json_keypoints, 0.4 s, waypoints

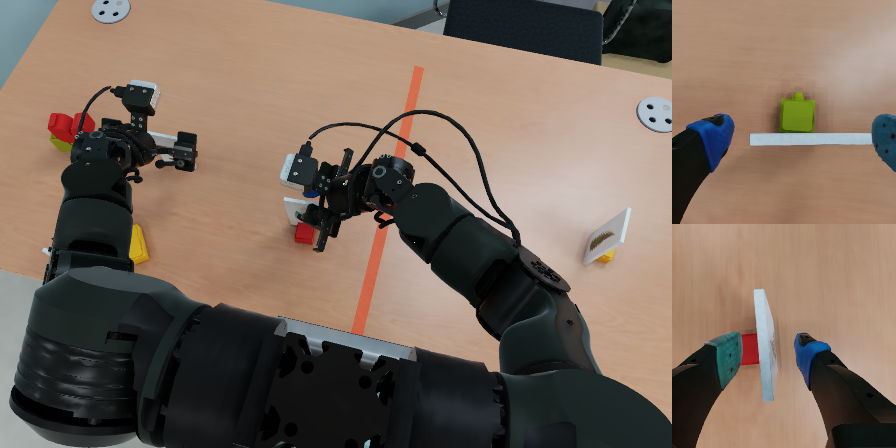R 296 118 99, 7 64 -76, 100 -4 5, 32. L 370 388 81, 65 4 -76, 4 -100 -1, 86. Camera -9 -5 797, 38 9 -92, 23 -97 0
{"right": {"points": [287.7, 40.6, 190.4, 269.9, 119.0, 97.5, 322.0, 116.8, 100.4]}, "left": {"points": [291.8, 383.7, 172.3, 371.6, 335.1, 80.3, 367.5, 440.7, 81.8]}}

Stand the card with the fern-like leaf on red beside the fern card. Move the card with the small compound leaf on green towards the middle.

{"right": {"points": [289.0, 42.8, 188.0, 286.6, 120.5, 96.0, 306.5, 119.8, 97.1]}, "left": {"points": [292.2, 383.8, 169.4, 370.7, 369.2, 77.8, 369.3, 407.2, 78.5]}}
